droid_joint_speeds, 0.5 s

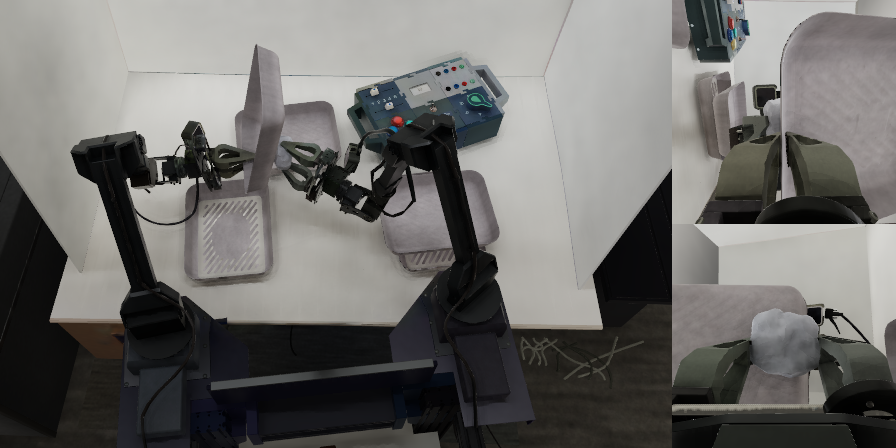R joints 34 30 48 161 89 -79, 346 34 216, 58 79 20, 0 24 -97, 55. L joints 6 32 29 -87 96 60, 354 106 204, 0 -100 7, 1 7 100, 2. Camera -425 15 1233, 50 -6 -86, -12 -99 0

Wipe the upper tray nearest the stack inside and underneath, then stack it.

[-0.02, 0.04, -0.03, -0.02, 0.02, -0.01, 0.57, 0.00, 0.00, 0.00, 0.00, 0.00, 0.00, 1.00]
